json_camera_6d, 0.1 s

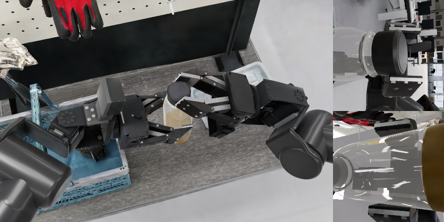R 30 -33 607, -88 -12 -46, 10 90 -43, 38. L 27 8 698, 93 -12 33, 26 88 -40, 54. Camera 921, 0 -43 -90
{"right": {"position": [0.030, -0.033, 0.607], "rotation": [-0.468, 0.423, 0.776, 0.104, 0.898, -0.427], "gripper": 0.038}, "left": {"position": [0.027, 0.008, 0.698], "rotation": [0.244, -0.458, -0.855, 0.257, 0.880, -0.398], "gripper": 0.054}}

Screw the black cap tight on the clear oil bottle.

{"right": {"position": [0.031, -0.031, 0.607], "rotation": [-0.470, 0.386, 0.794, 0.018, 0.903, -0.429], "gripper": 0.000}, "left": {"position": [0.029, 0.010, 0.696], "rotation": [0.229, -0.483, -0.845, 0.348, 0.851, -0.392], "gripper": 0.012}}
